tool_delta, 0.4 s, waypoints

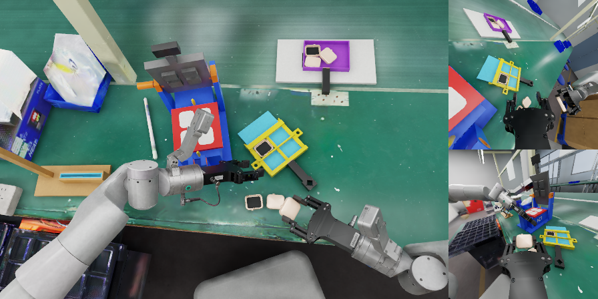R 66 720 129, -86 8 51, 51 12 85, 44. L -26 747 235, 81 52 27, 57 -61 -55, 55. Camera 857, -11 93 35, 99 12 0

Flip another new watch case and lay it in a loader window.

R566437572532534500486 L469523453474523463501
